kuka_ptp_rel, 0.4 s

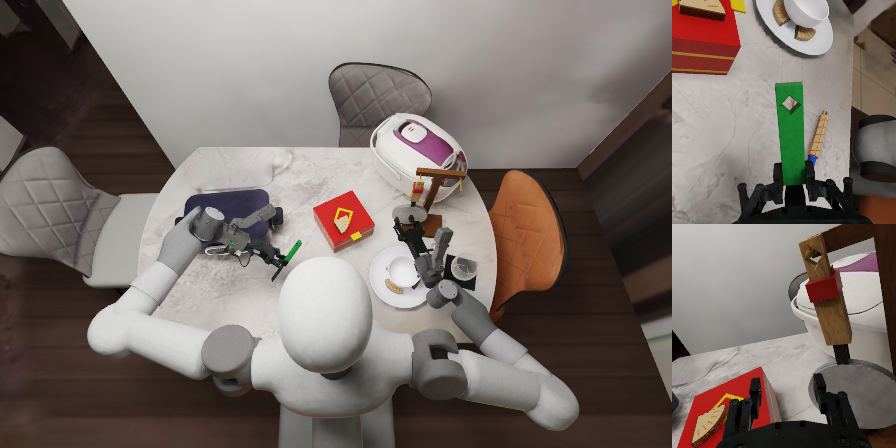R joints -26 65 -10 -125 68 -19 -14, 451 -225 194, 95 31 -2, 29 -91 -31, 50. L joints -72 69 82 -97 -60 42 -68, 336 169 146, -17 -77 -61, -81 -24 53, 20. Camera -95 -10 1202, 47 1 -88, 0 -100 -1

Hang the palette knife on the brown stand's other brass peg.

R: PTP_REL {A1 4.99, A2 3.36, A3 0.18, A4 3.95, A5 22.65, A6 12.40, A7 27.95}
R: GRIP(50.3)
L: PTP_REL {A1 9.31, A2 -6.74, A3 -4.79, A4 0.45, A5 -27.09, A6 -3.10, A7 14.59}
L: GRIP(6.6)
